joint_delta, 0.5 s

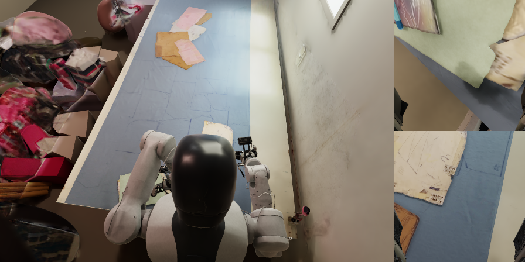R joints -89 -74 90 -127 -75 1 63, 462 -240 173, 83 12 -55, 17 -99 3, 120. L joints -28 -105 71 -104 -133 48 4, 232 221 38, -21 55 -81, 29 -76 -59, 120. Camera -111 -5 1241, 54 3 -84, 4 -100 0

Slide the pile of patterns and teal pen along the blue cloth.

L492502506452517470524500
